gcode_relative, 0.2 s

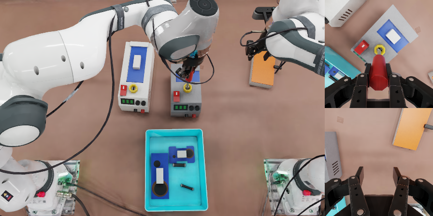R 423 -329 281, 0 0 -100, 0 -100 0, 54. L 366 -68 274, 1 -1 -100, 70 -71 2, 27. Camera -38 27 1054, 32 1 -95, -1 -100 -1

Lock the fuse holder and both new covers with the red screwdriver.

T1 G91 G1 X-0.3 Y-0.1 Z-0.4 A0.0 B0.0 C0.0 S54.5
T2 G91 G1 X-0.2 Y-0.1 Z0.7 A0.0 B0.0 C0.0 S0.2
